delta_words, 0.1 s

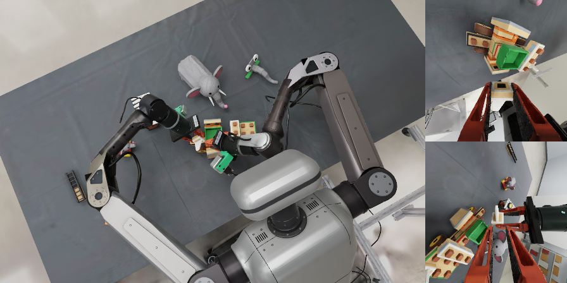R -6 1027 207, -69 71 15, -62 -69 38, 21. L -57 1079 238, 50 85 -18, 83 -41 37, 31. Camera 1281, 0 98 21, 100 0 0

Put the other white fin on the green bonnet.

R right 0 close 1 L right 2 up 4 near 1 tipnear 2 ccw 1 close 13
